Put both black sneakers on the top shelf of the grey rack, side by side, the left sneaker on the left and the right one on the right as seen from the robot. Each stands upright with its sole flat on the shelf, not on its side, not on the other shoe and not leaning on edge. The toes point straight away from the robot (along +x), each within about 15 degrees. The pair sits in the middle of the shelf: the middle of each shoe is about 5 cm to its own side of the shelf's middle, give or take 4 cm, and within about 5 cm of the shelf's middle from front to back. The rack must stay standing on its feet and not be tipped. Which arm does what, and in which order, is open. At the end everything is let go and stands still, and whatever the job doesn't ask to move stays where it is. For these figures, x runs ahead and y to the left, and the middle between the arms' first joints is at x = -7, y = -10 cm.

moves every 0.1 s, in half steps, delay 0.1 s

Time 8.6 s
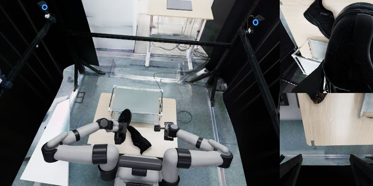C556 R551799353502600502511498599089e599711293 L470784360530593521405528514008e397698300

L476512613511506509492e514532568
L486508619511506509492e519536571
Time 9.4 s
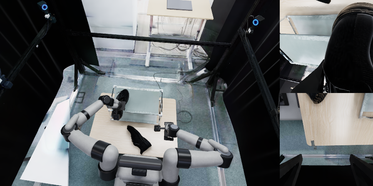C556 R551799353502600502511498599089e599711293 L466785407524593529404519519008e409712328

L538490583497496493492e560532562
L542492569494496491492e562530556
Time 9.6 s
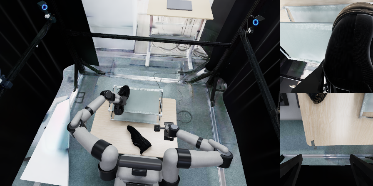C556 R551799353502600502511498599089e599711293 L469784415525592528404521517008e414715334

L545496557493496489492e563526550
L544502542490496489492e561522541
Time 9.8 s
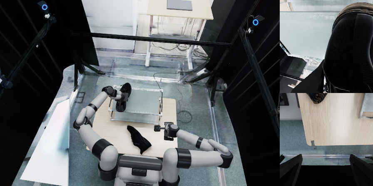C556 R551799353502600502511498599089e599711293 L472784421528592526404525514008e420718339

L546506529489496488492e557520536
L545506519489496488492e553516529
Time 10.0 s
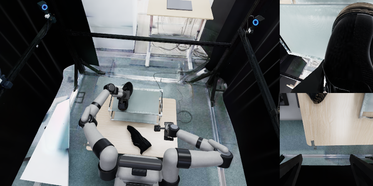C556 R551799353502600502511498599089e599711293 L476785424531592523405529512008e426720342

L541508510488498490492e547512523
L535508505489498491492e539510517
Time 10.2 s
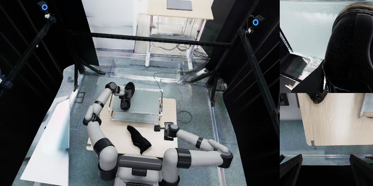C556 R551799353502600502511498599089e599711293 L480786425534592519406533509008e430721345

L527504503493498493492e527506513
L518500502e516502505
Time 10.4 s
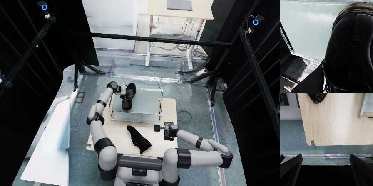C556 R551799353502600502511498599089e599711293 L483787425536592516407536508008e433722346

L505496503e506500502
L500494504
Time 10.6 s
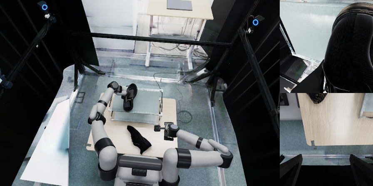C556 R551799353502600502511498599089e599711293 L484787425537592515407536508008e434722346

L498494506
L498494506
L500494504
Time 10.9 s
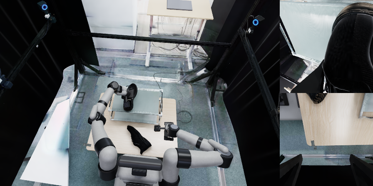C556 R551799353502600502511498599089e599711293 L484787425537591516407536507008e434722346

hold
L496498502
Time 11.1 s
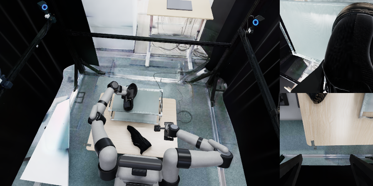C556 R551799353502600502511498599089e599711293 L484787425537591516407536507008e434722346

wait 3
L499510502
L500522500
L501526498
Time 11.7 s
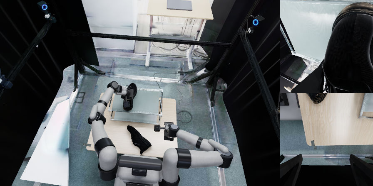C556 R551799353502600502511498599089e599711293 L483788426536592517407535508008e434723346

L507524497
L508514498499500497524
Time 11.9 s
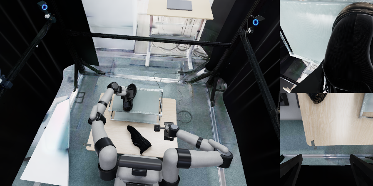C556 R551799353502600502511498599089e599711293 L483791425536592516407535508008e435724347

L507502500499500497524
L504502500499500497520
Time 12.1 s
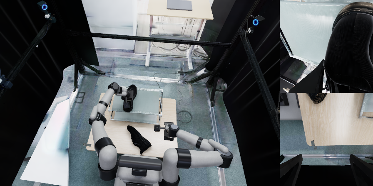C556 R551799353502600502511498599089e599711293 L483790426537592516407536507027e435725347

L504504498
L502506497
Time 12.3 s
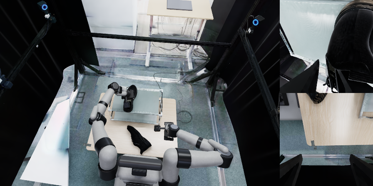C556 R551799353502600502511498599089e599711293 L484790426537591517407536508030e435725347

L499508497
L499508497
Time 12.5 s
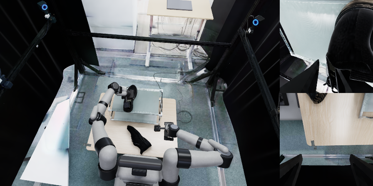C556 R551799353502600502511498599089e599711293 L484790426537591517407537508030e435725347

L490474494
L483442489
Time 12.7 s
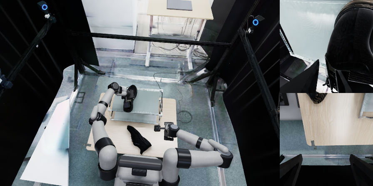C556 R551799353502600502511498599089e599711293 L484789425539591515408538507030e434723346

L463410491
L461392494
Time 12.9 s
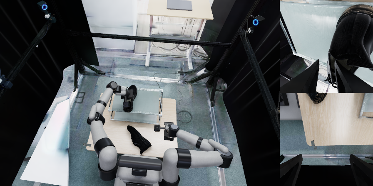C556 R551799353502600502511498599089e599711293 L481782424539591515408539506030e432719345

L471406460505486496540
L481428429505472489540
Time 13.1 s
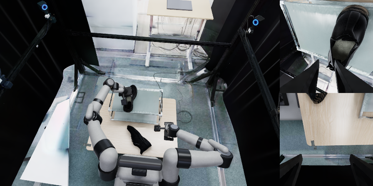C556 R551799353502600502511498599089e599711293 L481771421541590518409541505043e425712340

L471442411501464487540
L456442420501460487527
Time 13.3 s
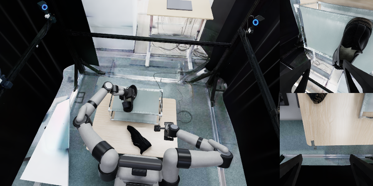C556 R551799353502600502511498599089e599711293 L480766411544587522412546494074e415705331

L466432419504462486515
L480432416505466484506
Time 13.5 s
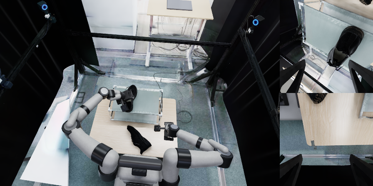C556 R551799353502600502511498599089e599711293 L477760403545585529416551483088e408698320

L483434414503466483500
L481434414503464483500
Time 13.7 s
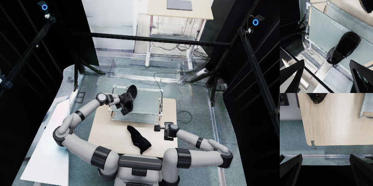C556 R551799353502600502511498599089e599711293 L477754394547582534421556474088e403693309

L482432416505464482500
L485432415505464482500
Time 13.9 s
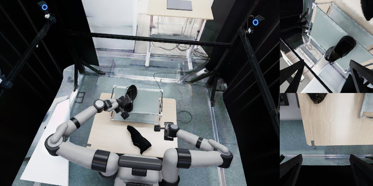C556 R551799353502600502511498599089e599711293 L476748385547578541429561465089e401688296

L487458449502478489500
L491482485502492497500
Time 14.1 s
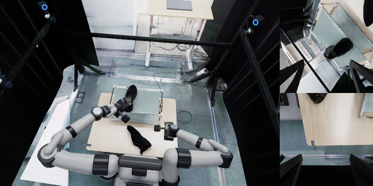C556 R551799353502600502511498599089e599711293 L475743379547576546435565460089e400686288

hold
hold
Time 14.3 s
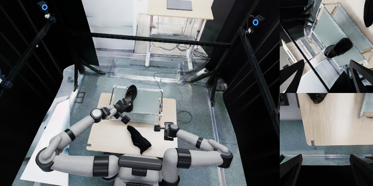C556 R551799353502600502511498599089e599711293 L475743379547575546435565460089e400686286

hold
L498510503e500502504
L495536511498494499500e497508519
L493576519493490500500e496518540
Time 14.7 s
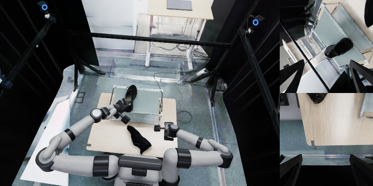C556 R551799353502600502511498599089e599711293 L474744380547575548436566459089e400686288

L494618517488488500500e496532559
L496648514488486500500e495546572
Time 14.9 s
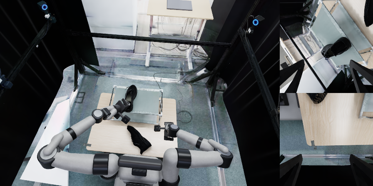C556 R551799353502600502511498599089e599711293 L473754383544576547438564455089e400689292

L499672502488484500500e495564579
L509688482490486501500e498582582
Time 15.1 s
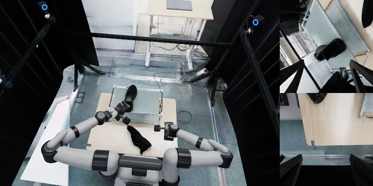C556 R551799353502600502511498599089e599711293 L472770384541577548441563449089e399695300

L518692460491488499500e501598577
L531688437494492498500e504612569
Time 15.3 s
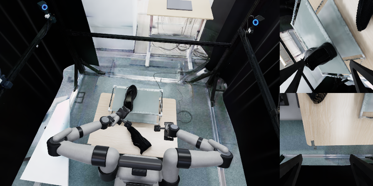C556 R551799353502600502511498599089e599711293 L473788382538578549444562445089e399703307

L542676418498494496500e510624556
L554656399500494493500e515630540
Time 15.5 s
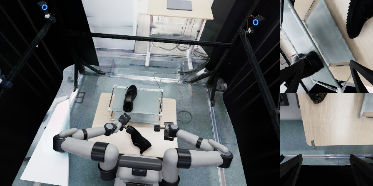C556 R551799353502600502511498599089e599711293 L476805376537578551446562444089e400715313

L564628387501496491500e518632523
L570600386505498489500e522626507
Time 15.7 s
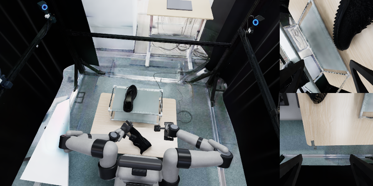C556 R551799353502600502511498599089e599711293 L481818366538576553448565444089e402727315

L571572388506498487500e525616494
L564550396506496487500e526600486
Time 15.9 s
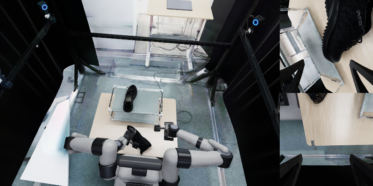C556 R551799353502600502511498599089e599711293 L487826355540573556451568445089e404738315

L556528412506496487500e523582482
L542514434504498490500e518560483
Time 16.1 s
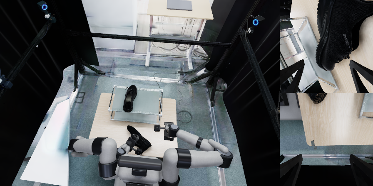C556 R551799353502600502511498599089e599711293 L493829347542570558455572446089e406746314

L526506459502498494500e512534489
L511502483e505516496
